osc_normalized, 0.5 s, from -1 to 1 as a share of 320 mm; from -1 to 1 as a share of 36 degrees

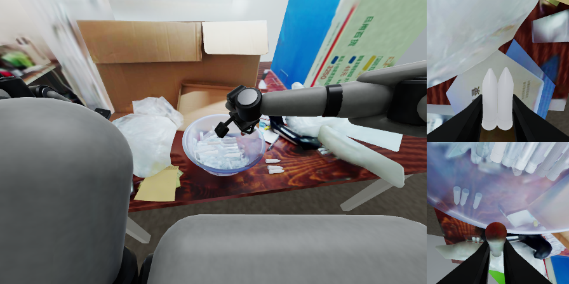R 498 -76 188, 16 -41 -90, 92 39 -1, 14. L 455 499 187, 4 -9 -99, -99 -14 -3, 30. Base. Camera 63 59 572, 70 0 -72, 0 -100 0

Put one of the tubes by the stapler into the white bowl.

[-0.009, 0.165, -0.234, -0.001, 0.028, 0.090, 0.78, -0.034, 0.214, -0.307, 0.004, 0.041, 0.048, 0.42, 0.000, 0.000, 0.011]
